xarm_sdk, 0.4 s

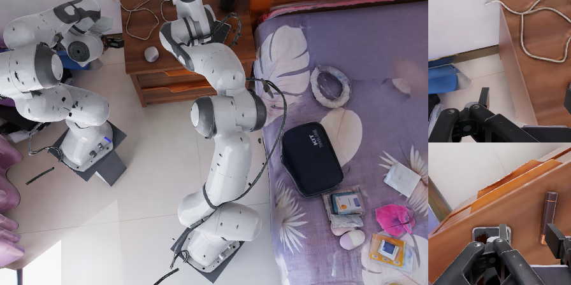R 492 202 563, -1 0 -100, -26 96 0, 50. L 307 469 582, 50 29 -82, 50 -87 0, 88. Camera -189 -431 2303, 23 18 -96, 61 -79 0
right.set_servo_cartesian([492.4, 202.4, 562.7, 180.0, -0.4, -164.8])
right.set_gripper_position(479)
left.set_servo_cartesian([306.6, 469.1, 582.5, -179.8, -35.2, 29.7])
left.set_gripper_position(845)

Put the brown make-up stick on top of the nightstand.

right.set_servo_cartesian([494.0, 204.4, 563.1, 179.9, -0.4, -164.9])
right.set_gripper_position(480)
left.set_servo_cartesian([306.6, 469.1, 582.4, -179.8, -35.1, 29.7])
left.set_gripper_position(850)
